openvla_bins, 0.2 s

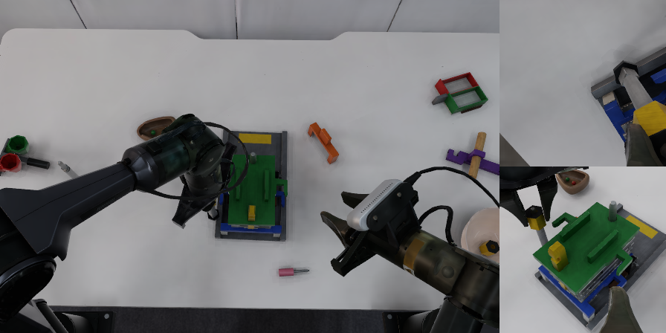R 138 66 623, -57 -31 76, 74 -60 31, 40. L -74 56 744, -1 39 92, 52 -78 34, 25. Camera 858, 0 -38 -92

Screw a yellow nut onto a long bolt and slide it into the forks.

128 128 128 128 128 128 103 129 127 128 129 118 103 0
